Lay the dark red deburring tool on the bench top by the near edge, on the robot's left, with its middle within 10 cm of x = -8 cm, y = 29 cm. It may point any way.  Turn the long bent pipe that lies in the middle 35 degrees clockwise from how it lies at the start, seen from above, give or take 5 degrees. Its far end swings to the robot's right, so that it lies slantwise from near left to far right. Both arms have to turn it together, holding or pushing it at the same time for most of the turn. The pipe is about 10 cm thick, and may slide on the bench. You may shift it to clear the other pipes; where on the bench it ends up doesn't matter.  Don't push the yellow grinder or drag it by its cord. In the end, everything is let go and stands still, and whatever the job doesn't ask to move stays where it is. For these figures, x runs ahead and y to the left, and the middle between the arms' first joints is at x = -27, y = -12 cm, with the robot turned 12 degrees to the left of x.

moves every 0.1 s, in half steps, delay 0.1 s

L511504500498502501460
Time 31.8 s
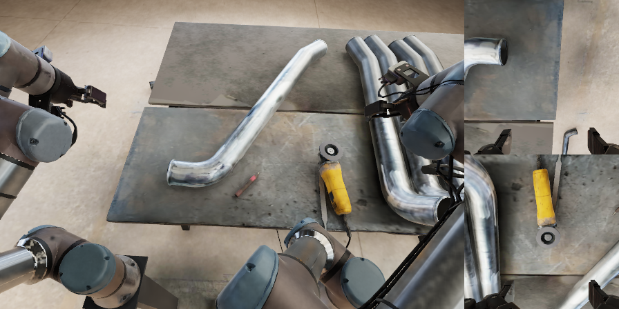C556 R605626371502588548400500504087 L405628381505588548400503506087

L523508497498504501460
L533512497497506503460
L540516497497506503490
L533514497497504503465
L535514497497504503479
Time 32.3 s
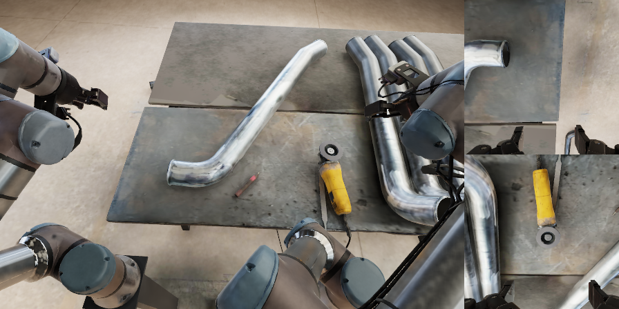C556 R605626371502588548400500504087 L409629381505588547400502508048

L538514498497504503493
L540516497497504503494
L544516497497506503500
L546518497497506503500
L546518497496506501500
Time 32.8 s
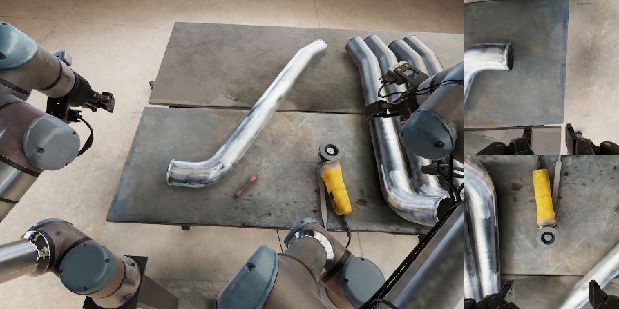C556 R605626371502588548400500504087 L415631381505589545401500511042

L546518497496506501500
L540516497496504501500
L540516497497504503500
L542518496497504503500
L543518496495506504500
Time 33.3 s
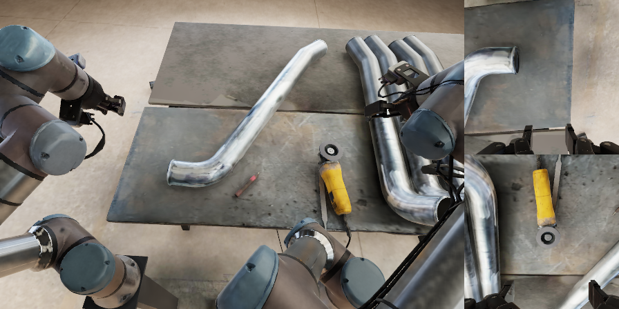C556 R605626371502588548400500504087 L421633380505590543401499513042

L546520497495506504500
L546520497495506504500
L546520497495506504500
L546520497497506503500
L542518498497506503500
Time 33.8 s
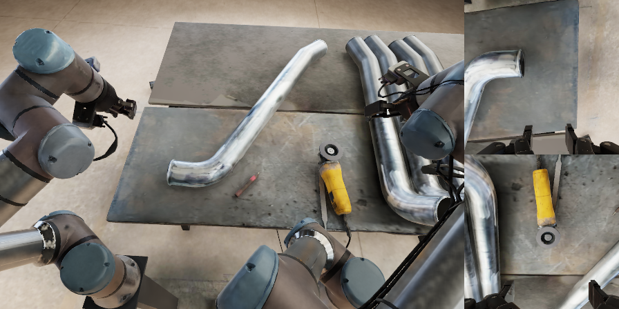C556 R605626371502588548400500504087 L428636380505591541401498516042

L544518497497506503500
L544520497495506504500
L544520497495506504500
L546520497495506504500
L546520497495506504500
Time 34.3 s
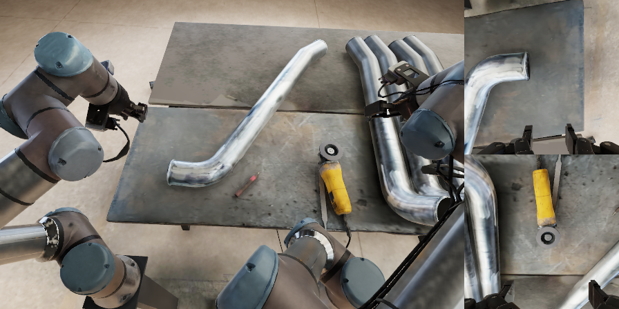C556 R605626371502588548400500504087 L434639379504592539402496519042

L546520497495508504500
L546520497495508504500
L542518496497506503500
L542520496497506503500
L543520496495506504500
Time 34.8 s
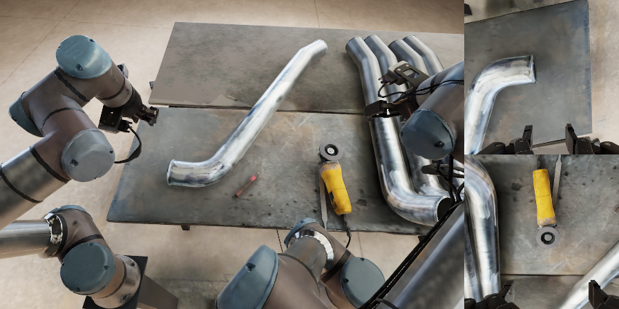C556 R605626371502588548400500504087 L441642379504593537403495523042

L543522496495506504500
L546522497495508504500
L546520497495508504500
L546520497495508504500
L546520497495508504500
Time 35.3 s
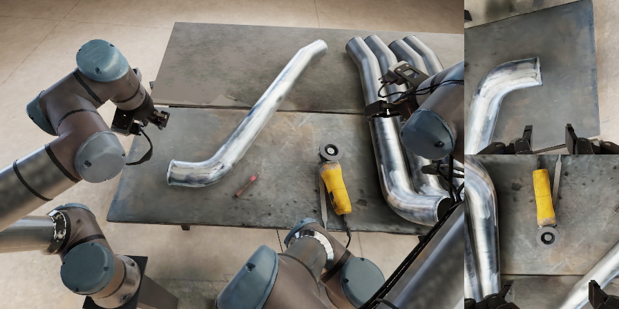C556 R605626371502588548400500504087 L447645378503594535404493527042

L544518497495506504500
L544518497495506504500
L544518497494508502500
L544520497494508502500
L546520497494508502500
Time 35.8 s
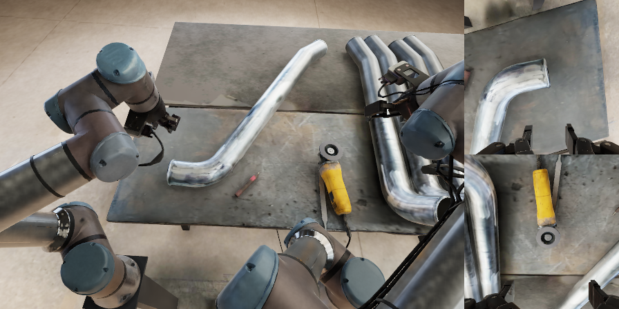C556 R605626371502588548400500504087 L454648378502595532405492530042

L546520497495508504500
L546520497495508504500
L546520497495508504500
L544518497497508503500
L544520497497508503500
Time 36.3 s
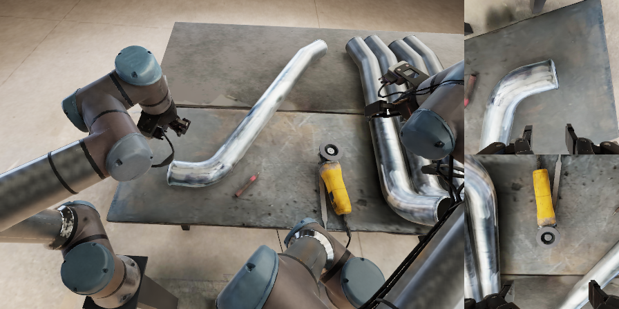C556 R605626371502588548400500504087 L460651378501596529407491534042

L544520497497508503500
L544522497495508504500
L544522497495508504500
L546522497495508504500
L546522497495508504500
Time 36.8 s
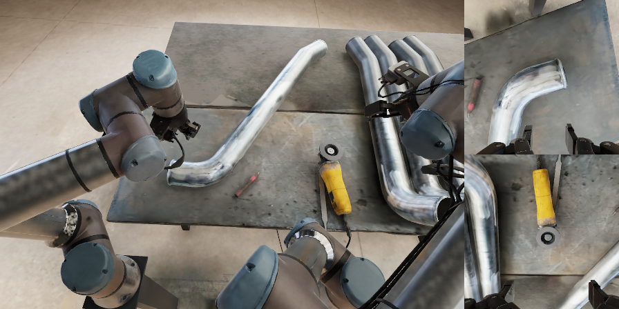C556 R605626371502588548400500504087 L467654377500596527408490538042

L546522497495508504500
L542520496495508504500
L542520496495508504500
L542522496495508504500
L543522496495508504500
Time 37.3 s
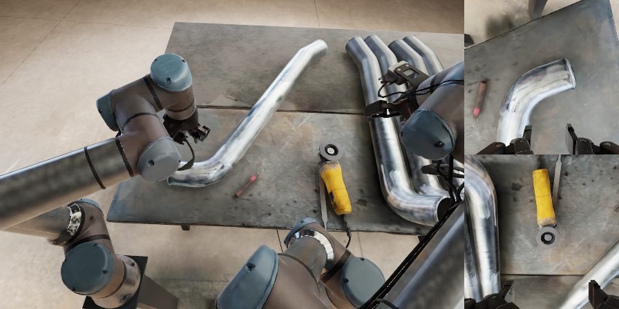C556 R605626371502588548400500504087 L473658377499597525410488542041

L544524497494508502500
L546524497494508502500
L546524497494508502500
L546524497495508504500
L542522496497506503500
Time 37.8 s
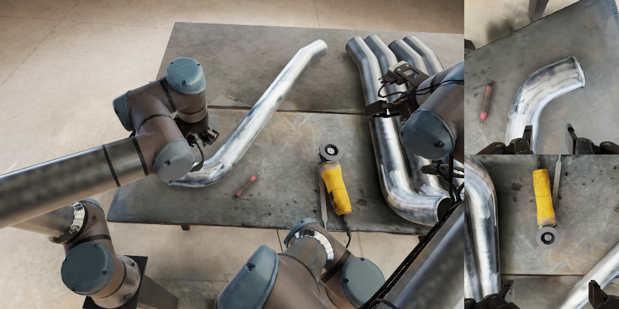C556 R605626371502588548400500504087 L479661376499597522412488546041

L542524496497506503500
L542524496497506503500
L542526496495508504500
L542526496495508504500
L542526496495508504500
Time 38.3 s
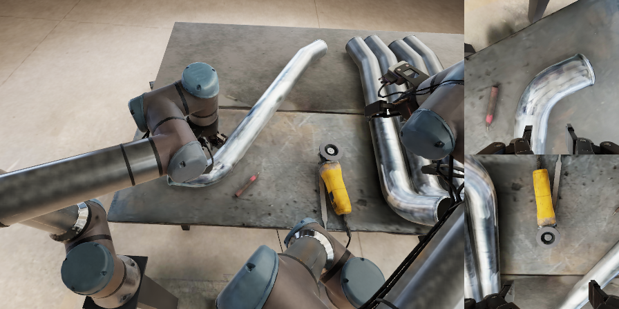C556 R605626371502588548400500504087 L485665376497598520414487549041

L544526497495508504500
L544526497495508504500
L540524497495506504500
L540526497496506501500
L540528497496506501500
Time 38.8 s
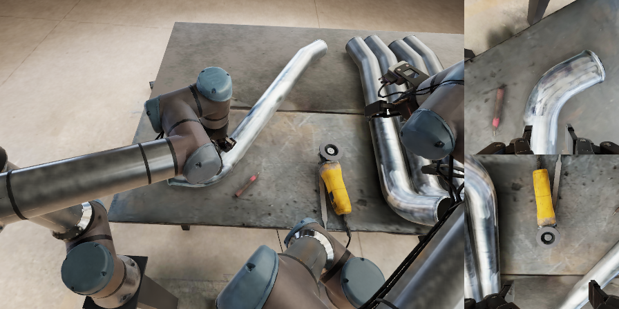C556 R605626371502588548400500504087 L491669375496598518416486553041

L540528497496506501500
L542530496495508504500
L542530496495508504500
L542530496495508504500
L542530496495508504500
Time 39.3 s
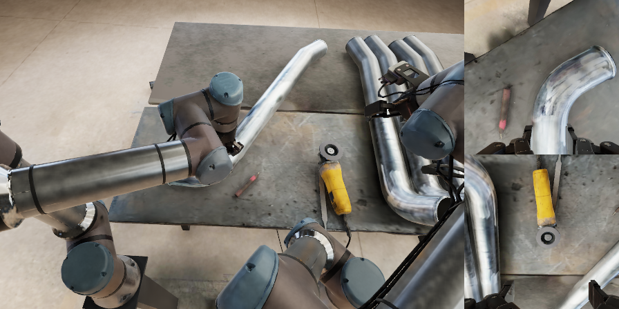C556 R605626371502588548400500504087 L497674375495599516418486556041

L537528496497506503500
L537528496497506503500
L537530496496506501500
L537532496496506501500
L537534496496506501500
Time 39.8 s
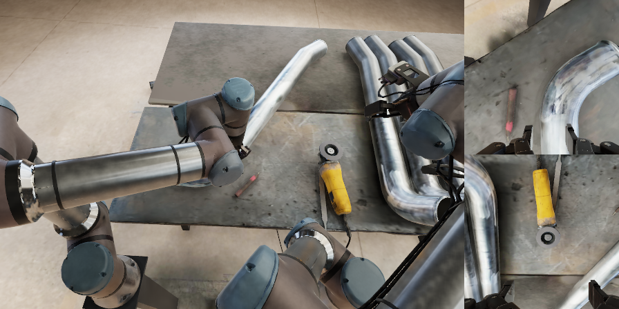C556 R605626371502588548400500504087 L502678374493599514420486559041

L537534496497506503500
L537534496497506503500
L538534498497506503500
L535532497497506503500
L533532497496506501500
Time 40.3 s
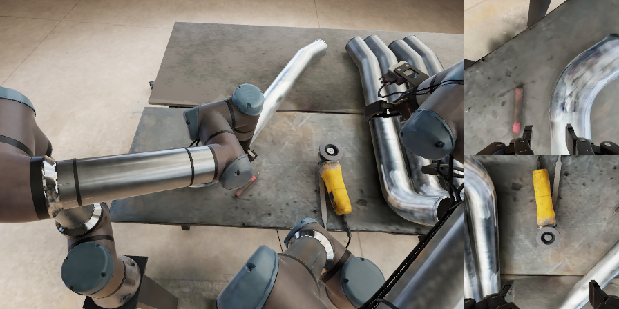C556 R605626371502588548400500504087 L507683374492599513422486561041

L533534497496506501500
L531536496496504501500
L531538496496504501500
L531540496497504503500
L533540496497506503500
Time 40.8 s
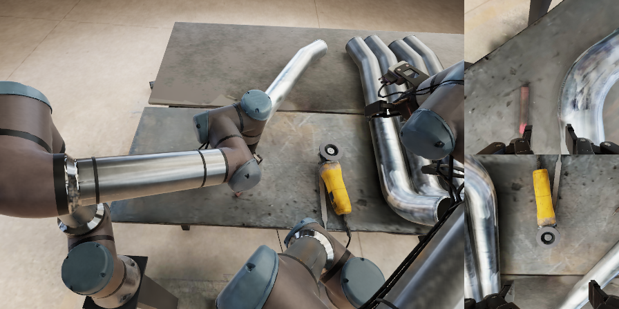C556 R605626371502588548400500504087 L512688373491599511424486563041

L533540496497506503500
L531538496496506501500
L527538498
L525540497
L523542497
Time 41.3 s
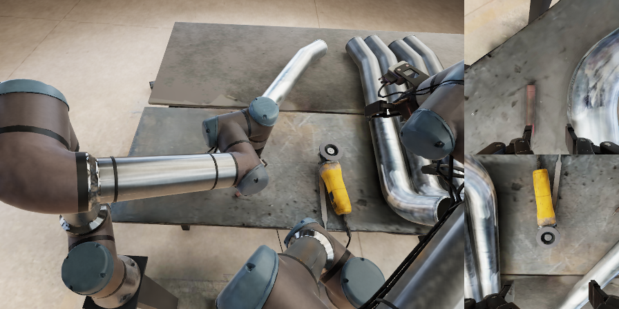C556 R605626371502588548400500504087 L516694373490599510426486565041

L520542496498502501500
L518542497
L516540496
L516536496
L514534497499502503500
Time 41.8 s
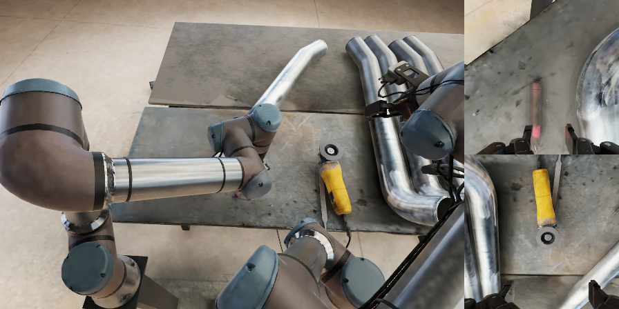C556 R605626371502588548400500504087 L519700373490599509426486566041

L512530497
L512528497
L510520498
L508518499
L506516500
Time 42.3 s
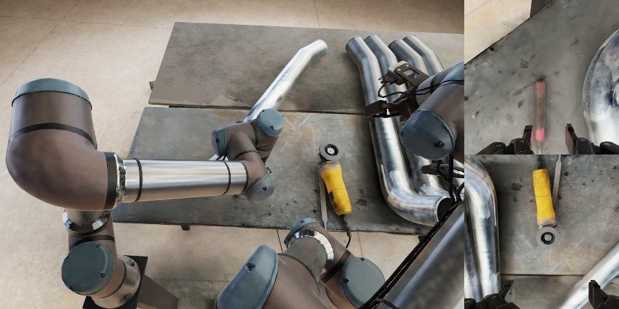C556 R605626371502588548400500504087 L520704372489599509427486567041

L504516499
L504516499
L502518499
L504516499
L502516499
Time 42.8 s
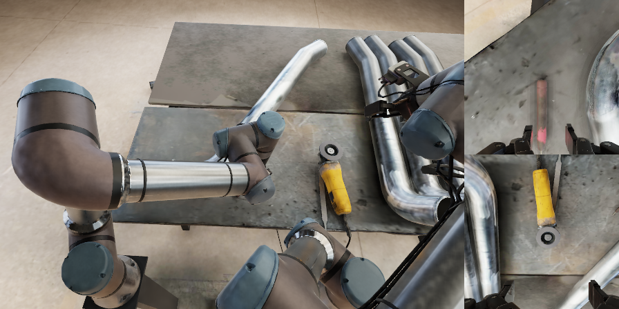C556 R605626371502588548400500504087 L521706372489599509427486567041

L502514499
L502512499
L502512499
L502510499
L501510497
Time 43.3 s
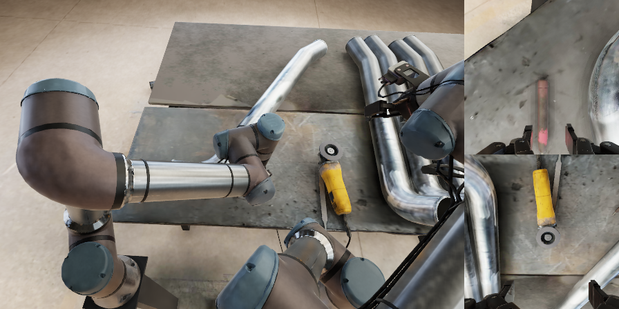C556 R605626371502588548400500504087 L521708372489599509427486567041

L501510497
L501510497
L502510499
L502510499
L502510499
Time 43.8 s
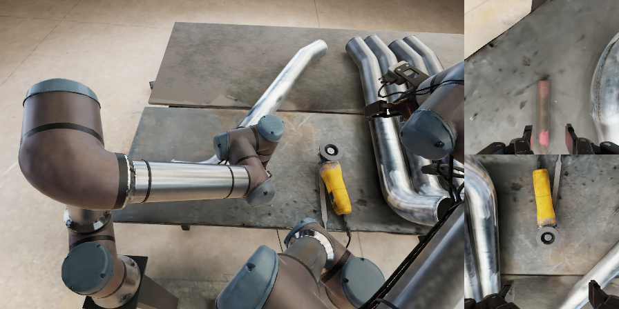C556 R605626371502588548400500504087 L521709372489599509427486567041

L502510499
L502510499
L502508499
L501506497
hold
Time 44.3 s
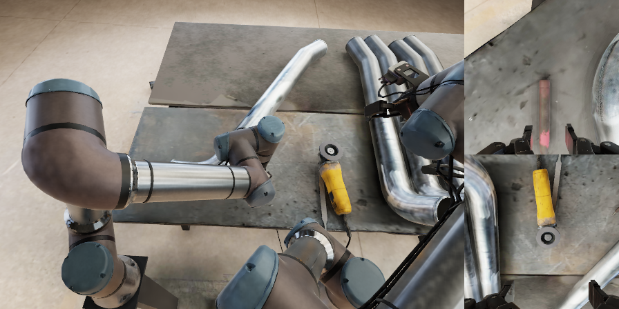C556 R605626371502588548400500504087 L521710372489599509427486567041

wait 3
L501512502
L501524502
L501536504
L500540504
L500542506
L499540507
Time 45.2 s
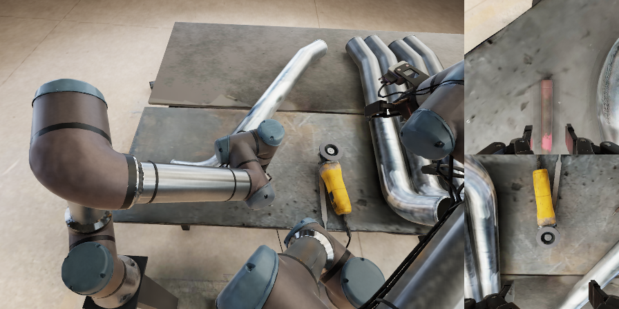C556 R605626371502588548400500504087 L522715372489599509427486567041

L498538505
L498536505
L498534505500498500500
L498530505
L498528505
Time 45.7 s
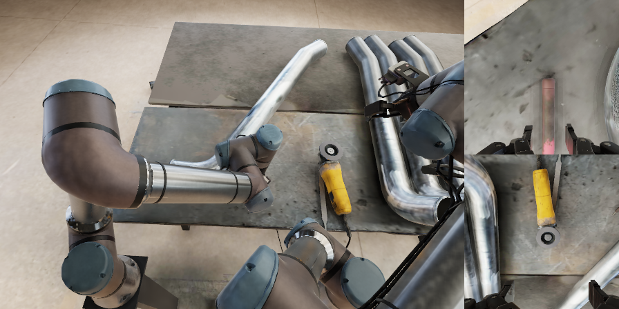C556 R605626371502588548400500504087 L522720373489599509427486567041

L497526503
L497522503
L497520503
L497518503
L497516503
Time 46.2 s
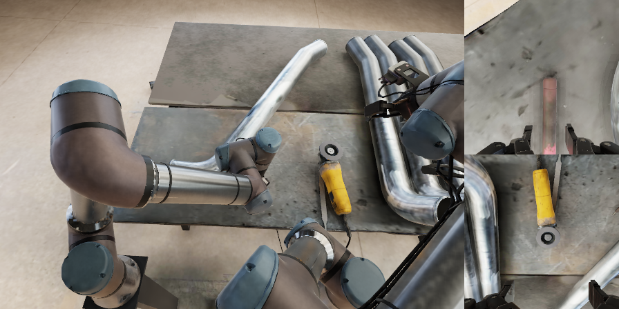C556 R605626371502588548400500504087 L521724373489599509426486566041

L497516503
L497514503
L497512503
L497510503
L497510503
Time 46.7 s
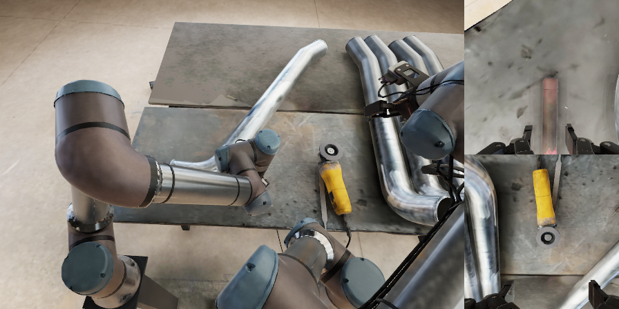C556 R605626371502588548400500504087 L521726373489599509426486566041

L499510503
L499508503
L499508503
L499508503
L497508503
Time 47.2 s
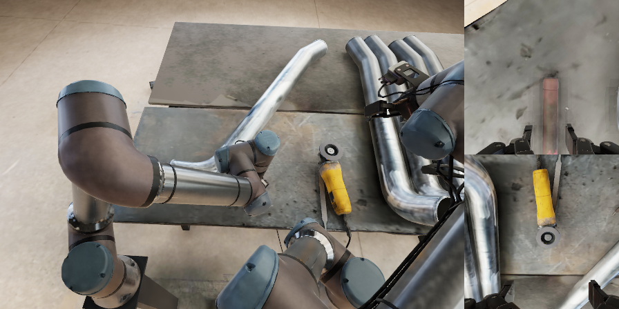C556 R605626371502588548400500504087 L521727373489599509426486566041

L497508503
L497508503
L499508503
L499508503
L499506503
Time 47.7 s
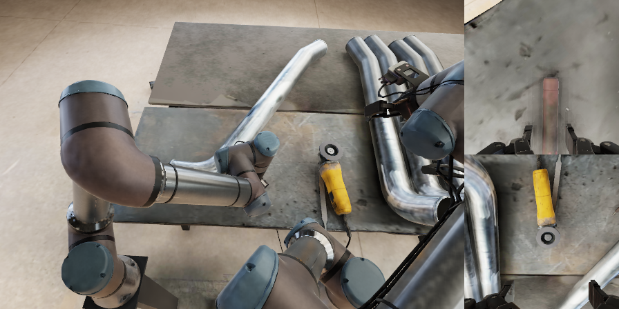C556 R605626371502588548400500504087 L521728374489599509426486566041

L498504501
hold
hold
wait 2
L499500503499500498460
L499500503499500498460
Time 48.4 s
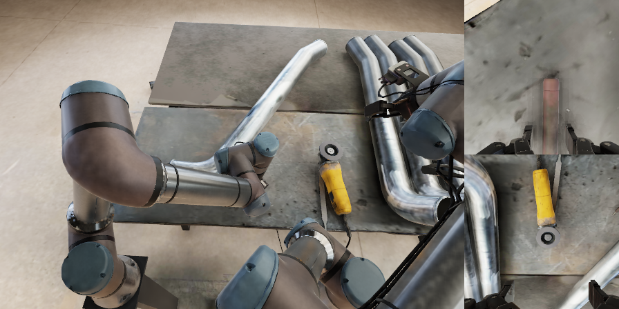C556 R605626371502588548400500504087 L521729374489599509426486566041

L501500502500500500460
hold
L500498500500500500469
L500498500500500500481
L500498500500500500481
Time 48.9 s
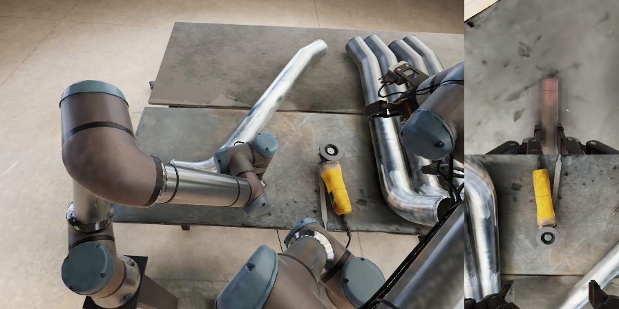C556 R605626371502588548400500504087 L521729374489599509426486566019

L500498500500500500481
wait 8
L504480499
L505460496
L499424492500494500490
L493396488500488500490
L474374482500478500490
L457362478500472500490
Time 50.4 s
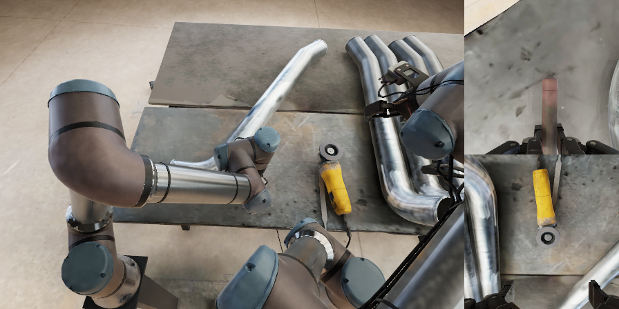C556 R605626371502588548400500504087 L520719373489599509424486564013

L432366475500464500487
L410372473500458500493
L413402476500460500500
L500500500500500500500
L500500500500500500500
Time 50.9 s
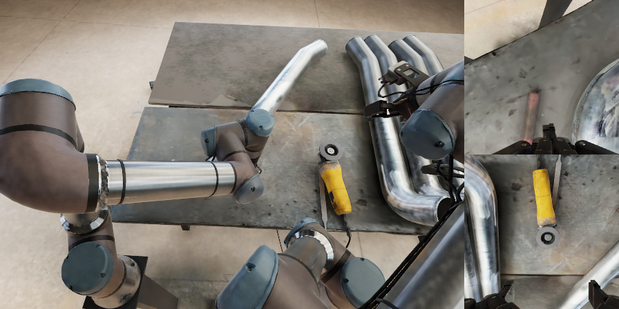C556 R605626371502588548400500504087 L510701370488599507414486549000

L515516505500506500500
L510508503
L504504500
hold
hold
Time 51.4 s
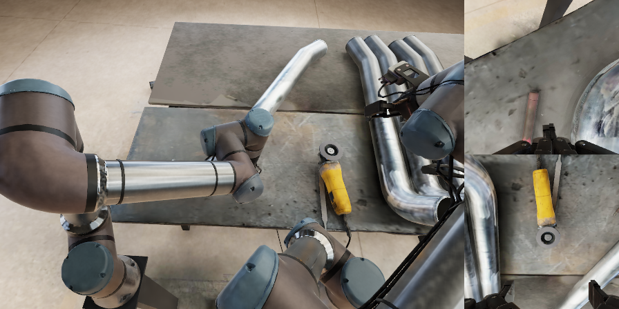C556 R605626371502588548400500504087 L512703370488599507415486551000

hold
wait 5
L507506501500504500540
L517514504500508500540
L526522505500510500540
L526522505500510500540
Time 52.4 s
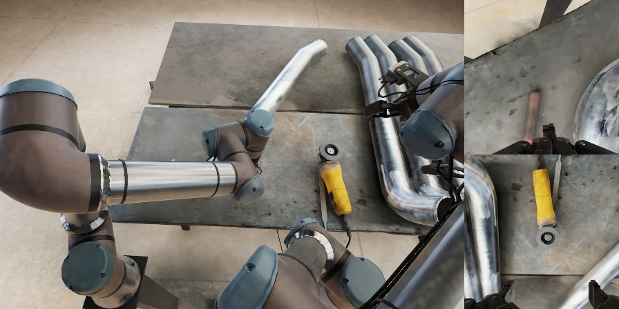C556 R605626371502588548400500504087 L514704370488599507416486553010

L526528505499510498529
L526532505499512498515
L524536506499512498500
L524538506497512499500
L521536504498512501500
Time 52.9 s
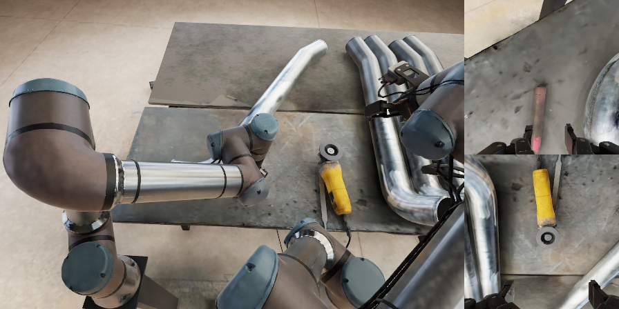C556 R605626371502588548400500504087 L517709371489599508419487557040

L517536504498510501500
L515534505500510500500
L512534504500508500500
L510532503500508500500
L505532502500508500500
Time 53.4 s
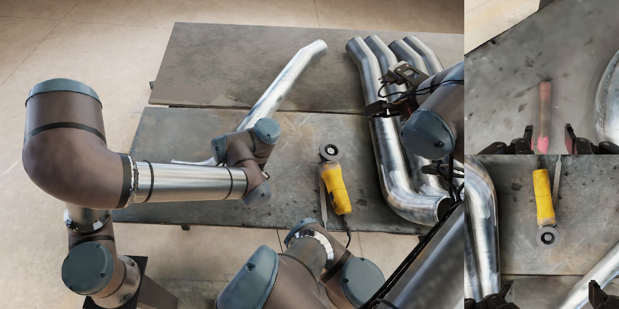C556 R605626371502588548400500504087 L520714372490599508422487561040

L503530503500506500500
L503526501500506500500
L503524501
L501518502
L501516502
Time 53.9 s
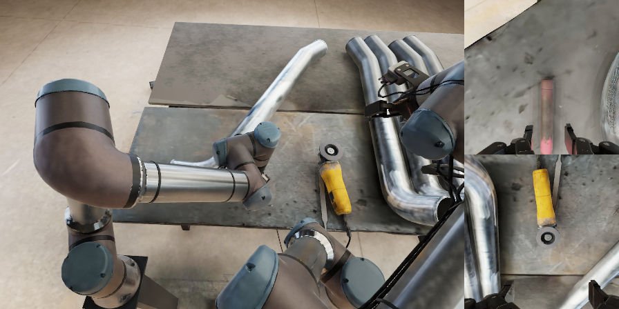C556 R605626371502588548400500504087 L521718372490599508424487564040

L500516500
L498516501
L498516501
L498514501498502501500
L498512501
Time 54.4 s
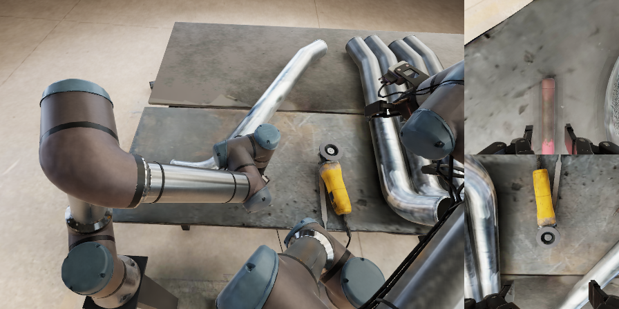C556 R605626371502588548400500504087 L521720372490599508424487564040

L498512501
L498510501
L498510501
L498510501
L496510501
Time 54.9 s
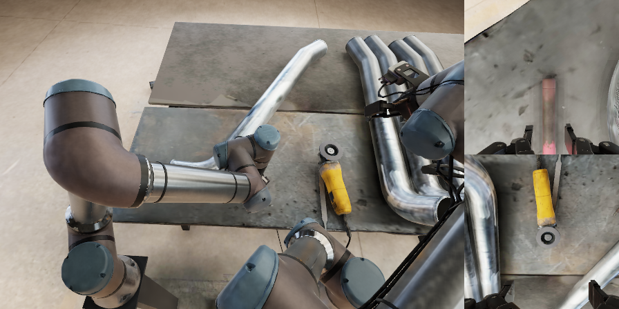C556 R605626371502588548400500504087 L521721373490599508425487565040

L496510501
L496510501
L496510501
L498510501
L498510501
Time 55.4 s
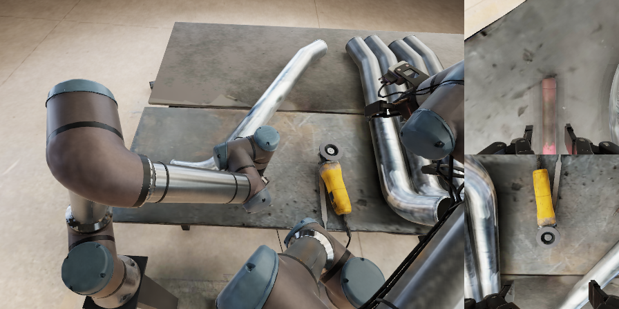C556 R605626371502588548400500504087 L521723373490599508425487565040

L498510501
L497508499
L497506499
L497504499
hold
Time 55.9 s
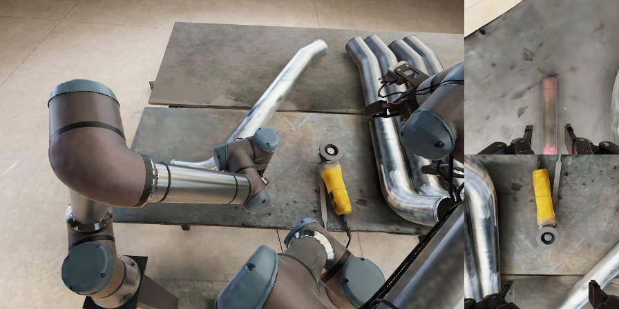C556 R605626371502588548400500504087 L521724373490599507425487565040

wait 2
L498502501
L498504501
L498504501
L496506501
L498506501
L498508501
L498508501
L498506501
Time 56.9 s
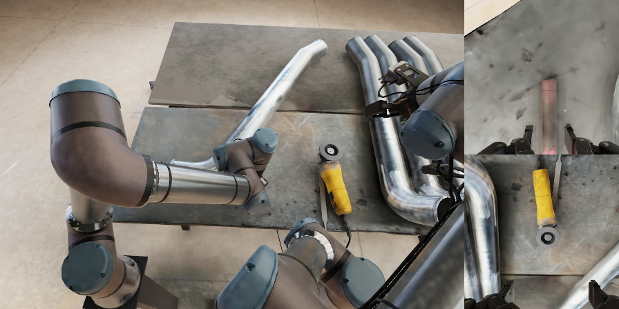C556 R605626371502588548400500504087 L520725373490599507425487565040

L498506501
L498506501
L498506501
L498506501
L498506501
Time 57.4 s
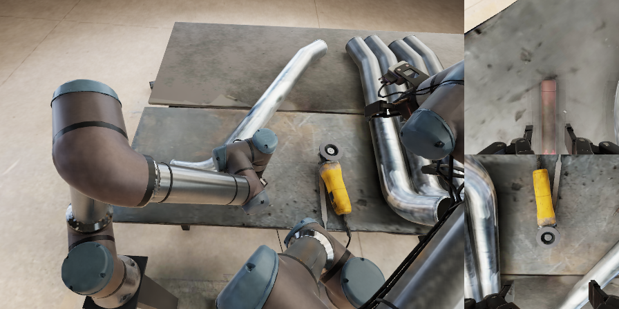C556 R605626371502588548400500504087 L520726373490599507425488565040

L499506503
L499508503
L501506502
L500506500
L500506500
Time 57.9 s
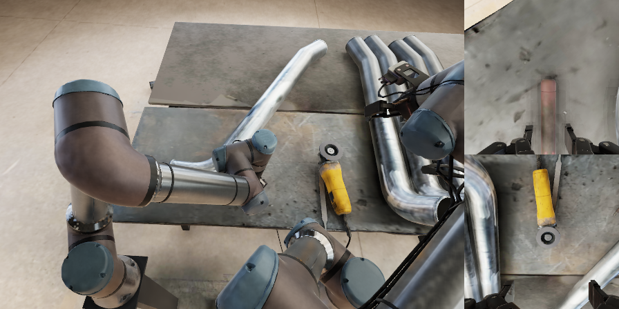C556 R605626371502588548400500504087 L520727373490599507425488565040

L498506501
L498506501
L498506501
L498506501
L498506501
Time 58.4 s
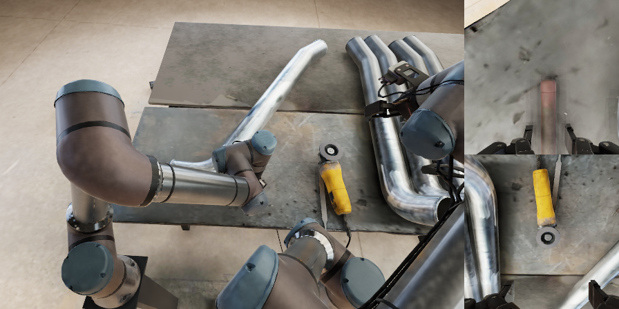C556 R605626371502588548400500504087 L519728373490599507425488565040

L498506501
L498506501
L500504500
L500504500
L500504500
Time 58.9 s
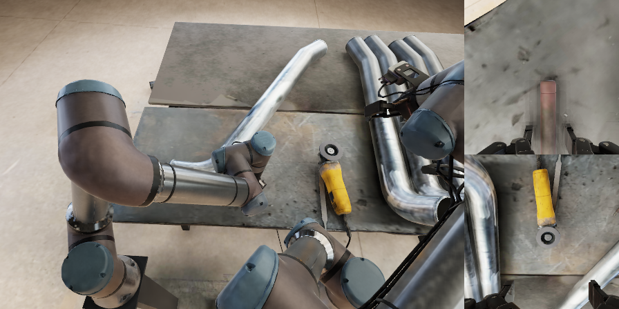C556 R605626371502588548400500504087 L519729373490599507425488565040

L501506502
L501506502
L501506502
L500506500
L500504500
